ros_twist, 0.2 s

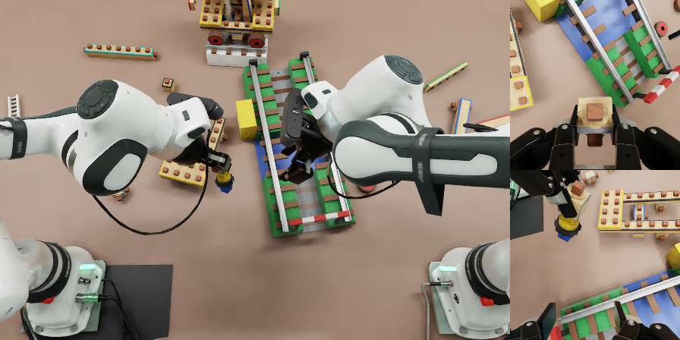R 216 -41 244, -12 47 -87, 97 -12 -20, 67. L 217 104 247, 6 -43 -90, -40 -83 37, 32. Camera -93 19 1035, 35 1 -94, 0 -100 -1

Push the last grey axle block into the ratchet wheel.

right_twist: {linear: {x: 0.000, y: 0.000, z: 0.000}, angular: {x: 0.00, y: 0.00, z: 0.00}}
right_gripper: {position: 0.067}
left_twist: {linear: {x: 0.001, y: -0.033, z: 0.000}, angular: {x: 0.06, y: 0.63, z: 1.09}}
left_gripper: {position: 0.000}
